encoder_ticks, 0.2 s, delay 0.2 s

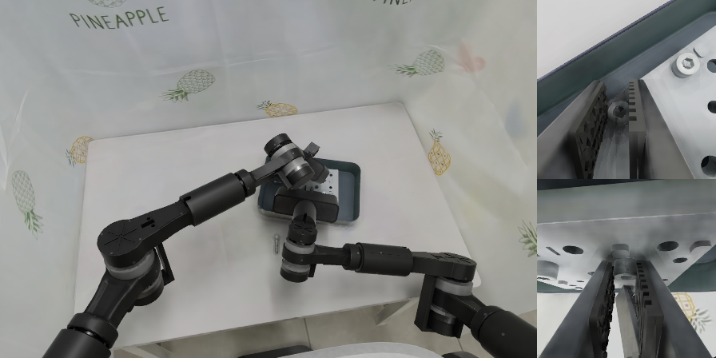R joints 132 -94 16 88 -7 -105 88, 529 -144 63, 67 -25 -70, 35 94 0, 12. L joints 17 115 2 -39 -67 53 -19, 603 -165 60, 31 -38 -87, -77 -64 1, 12. Camera 73 37 943, 50 -9 -86, -17 -99 0
3545,975,2228,3051,1967,848,3055,12,2241,3357,2068,1603,1283,2655,1834,12

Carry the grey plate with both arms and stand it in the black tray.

3544,975,2228,3051,1968,847,3055,30,2239,3357,2065,1607,1282,2655,1840,29
